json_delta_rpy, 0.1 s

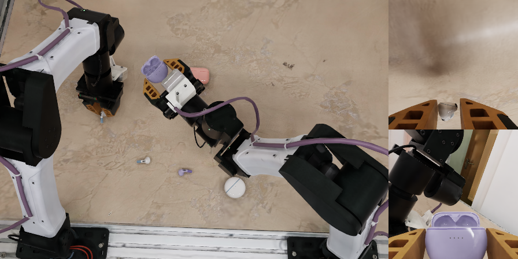R 347 99 174, 69 71 8, 68 -69 26, 49. L 309 244 36, -36 9 -93, -22 -98 0, 15. Camera 18 16 802, 31 0 -95, 4 -100 1

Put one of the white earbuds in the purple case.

{"right": {"grip": 0.45}, "left": {"position": {"x": -0.1, "y": 0.0, "z": 0.6}, "rotation": {"roll": 0.0, "pitch": -0.1, "yaw": 0.0}, "grip": 0.12}}
